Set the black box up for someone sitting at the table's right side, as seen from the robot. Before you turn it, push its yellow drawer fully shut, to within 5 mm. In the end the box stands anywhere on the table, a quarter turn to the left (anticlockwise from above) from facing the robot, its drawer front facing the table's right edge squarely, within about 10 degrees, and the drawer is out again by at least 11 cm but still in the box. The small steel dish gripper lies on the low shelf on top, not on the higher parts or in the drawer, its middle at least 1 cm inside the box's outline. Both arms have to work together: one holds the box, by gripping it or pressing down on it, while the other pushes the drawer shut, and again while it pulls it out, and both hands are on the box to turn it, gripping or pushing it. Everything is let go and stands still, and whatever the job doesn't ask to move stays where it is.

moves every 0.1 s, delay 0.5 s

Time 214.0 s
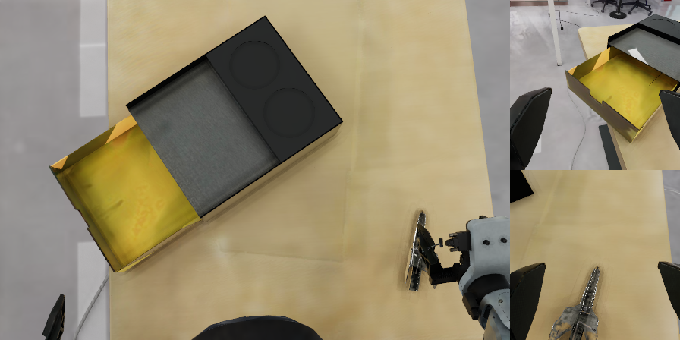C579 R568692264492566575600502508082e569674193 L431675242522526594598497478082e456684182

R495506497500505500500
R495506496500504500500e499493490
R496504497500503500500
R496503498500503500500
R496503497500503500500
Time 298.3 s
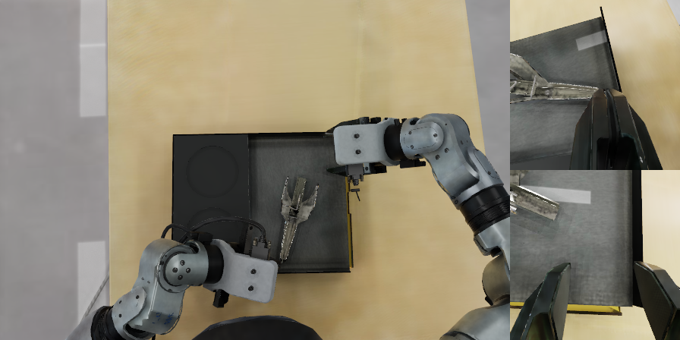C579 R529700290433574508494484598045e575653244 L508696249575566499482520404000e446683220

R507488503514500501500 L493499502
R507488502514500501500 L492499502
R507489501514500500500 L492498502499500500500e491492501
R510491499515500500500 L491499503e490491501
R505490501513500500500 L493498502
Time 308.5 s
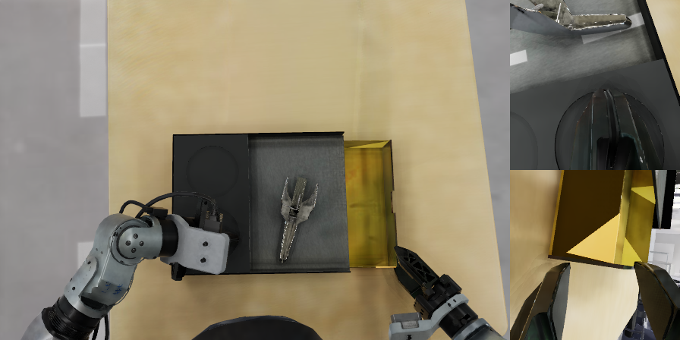C579 R555711254447543573488411543045e588645213 L494700258574567502483522404000e436674218

R518504500498502497500 L494506498496498502500
R516504500498502497500 L495506498496498502500
R515504500498502497500 L495506497496499502500
R515504500498502497500 L495507497496499502500
R515504500499502497500 L494506498496498502500
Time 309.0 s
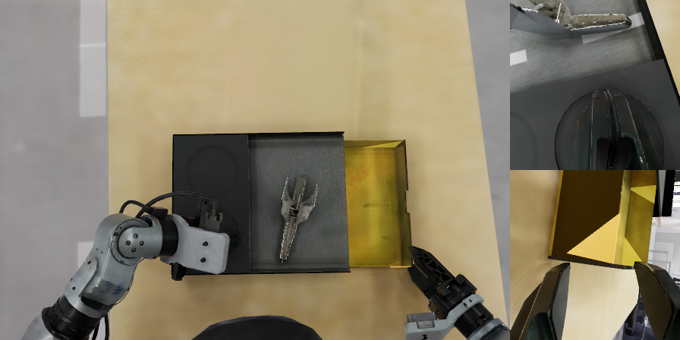C579 R560711254446542573488411543046e588645214 L494700258574567502483522404000e436674218

R514504501499501497500 L495506498497498502500
R513504501499501497500 L495506498497499502500
R511504500498501497500 L494507497496498502500
R511504500498501497500 L494506498496498502500
R511505500498501497500 L495506497496499502500
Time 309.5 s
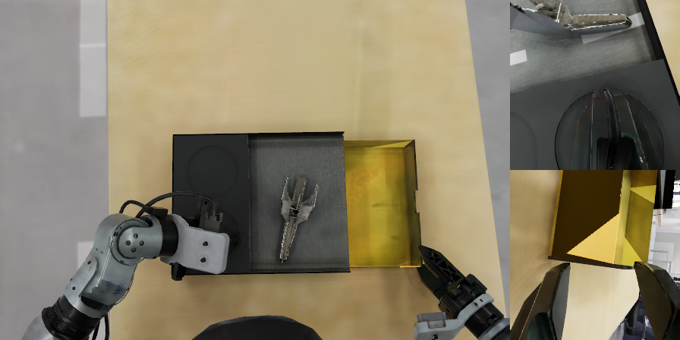C579 R563711254446542573488411543046e588645214 L494700258574567502483522404000e436674218

R511505500499501497500 L495507497496499502500
R511505500499501496500 L495506498496498502500
R511505499498501496500 L495506498497498501500
R511505499498501496500 L495506497497499502500
R511504500498501497500 L495506497496499502500
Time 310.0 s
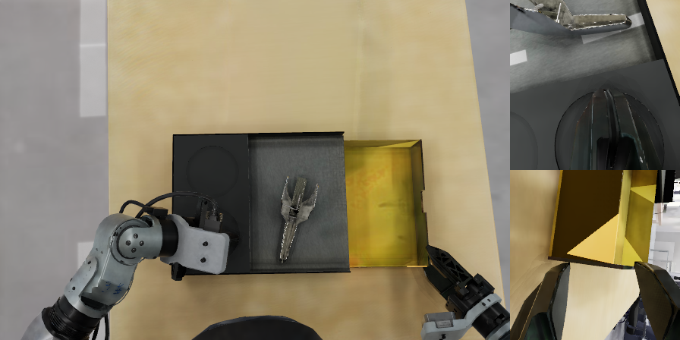C579 R566711254446542573489411544046e588645214 L494700258574567502483522404000e436674218

R511504500498501497500 L495506497496499502500
R511504500499501497500 L494506498496498502500
R509504500499501497500 L495506498496498502500
R507504500499501497500 L495506498496498502500
R506504499498500497500 L495506498496498502500
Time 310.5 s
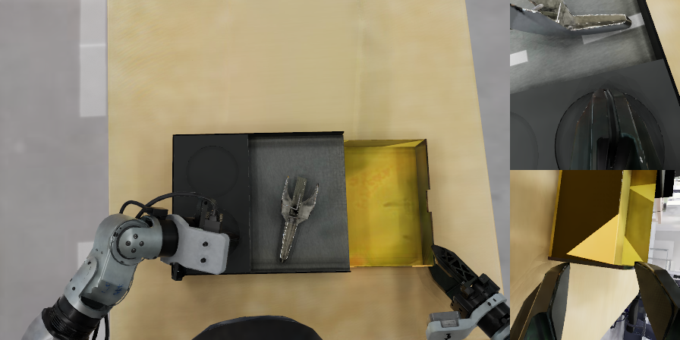C579 R568711254447542574489411543046e588645214 L494700258574567503483523404000e436674217

R506504499498500497500 L494506498496498502500
R506504499498500497500 L494506498496498502500
R506504500499501496500 L494506498496498502500
R506504500499501496500 L495506497496499502500
R506504500499501496500 L495506497496499502500
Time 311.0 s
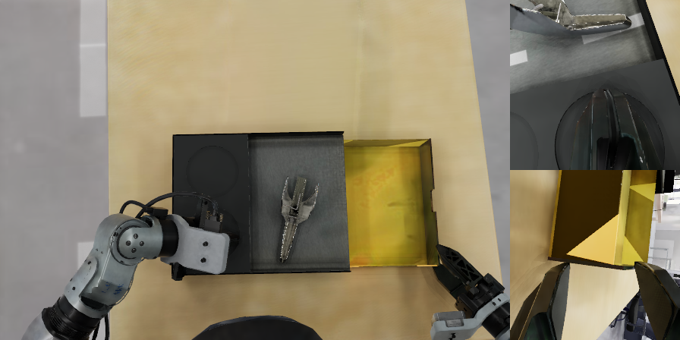C579 R569711254447542574489411543046e587646214 L495700258574567503483522404000e436674217

R505504499498501497500 L495506497496498502500
R505504499498500497500 L495506498496498502500
R506493499498500497500 L494494498496498502500
R506481499498500497500 L494483498496498502500
R516465508499501498536 L483465507497499501540
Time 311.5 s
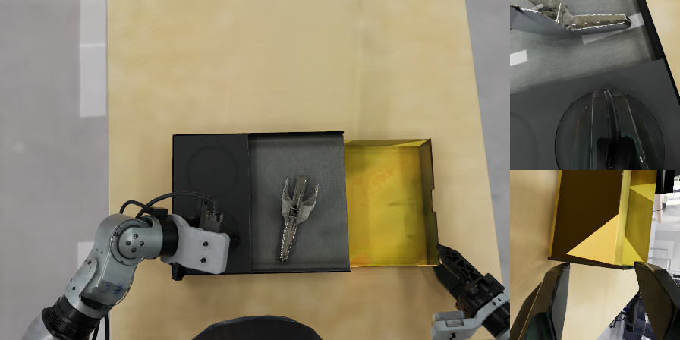C579 R569711254447542574489410543046e588645215 L495700258574567503483522404000e435674218

R524454520502502501536 L474451518499500499540
R520466519502503501524 L477465516499500499540
R512483511501503501506 L488482507499499498540
R505494505 L497495500499500498538
R504496504 L498496500500500499524
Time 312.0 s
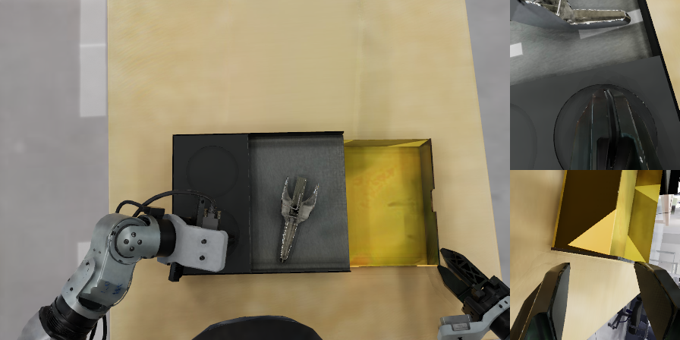C579 R571706253448547571484413547057e587640216 L492695258572569501484519403010e435672219

R505497504 L498496500500501500508
R505497505 L498496500
R504497504 L498497500
R502498502 L499498500
hold
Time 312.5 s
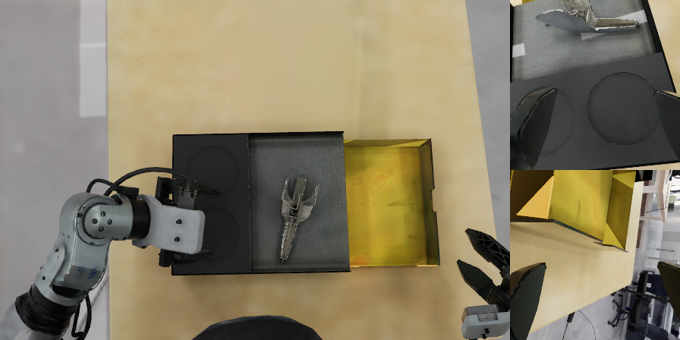C579 R575699256448546571487413547081e586633219 L487688262573569502485518403077e433668222

hold
hold
hold
hold
hold
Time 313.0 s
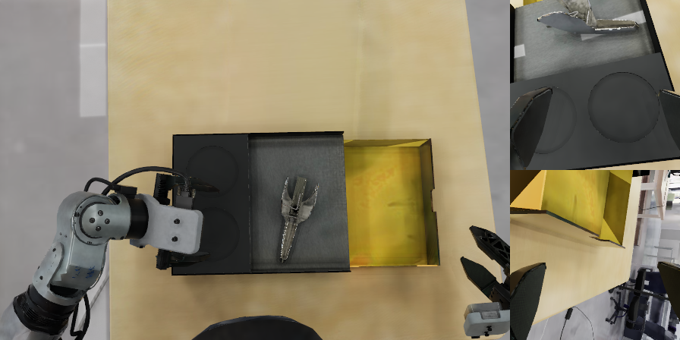C579 R576698257449546573487412546081e586633220 L487687262573568501484518403081e433668222

hold
hold
hold
hold
hold
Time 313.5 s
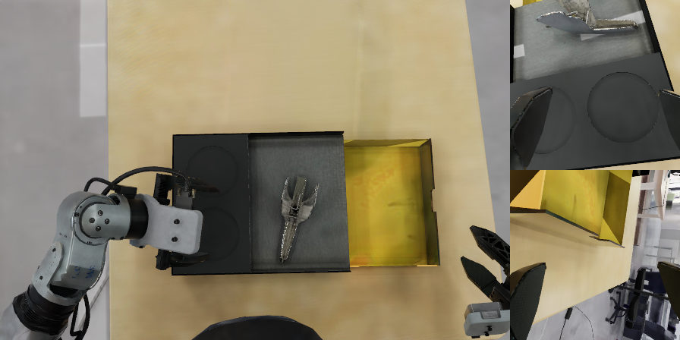C579 R576698257449546573486412546081e586633220 L487687262573569501484518403081e433668222

hold
hold
hold
hold
hold
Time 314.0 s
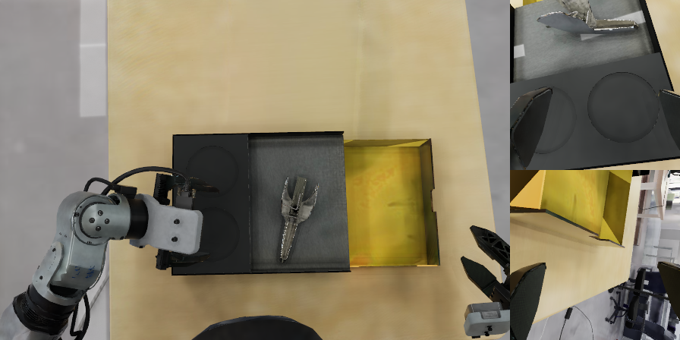C579 R576698257449546573486412546081e586633220 L487687262573569501484518403081e433668222

done
